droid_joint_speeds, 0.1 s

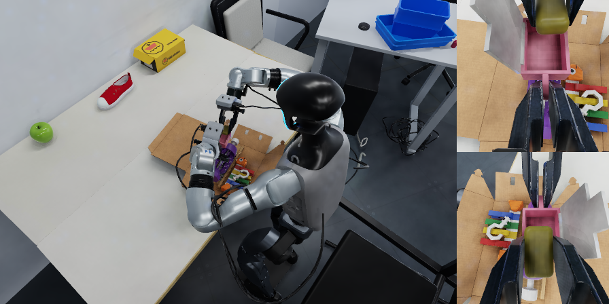R joints -86 -46 53 10 38 31 77, 279 4 173, -26 69 -68, 95 31 -4, 23. L joints -58 72 -32 -29 -66 57 -26, 265 58 145, 23 -69 -68, -95 -32 1, 5. Camera -145 516 958, 37 -46 -81, -78 -63 0

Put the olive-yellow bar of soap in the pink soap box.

[-0.01, 0.00, 0.01, 0.02, 0.00, 0.00, 0.01, 0.85, 0.00, 0.00, 0.00, 0.00, 0.00, 0.00, 0.00, 1.00]
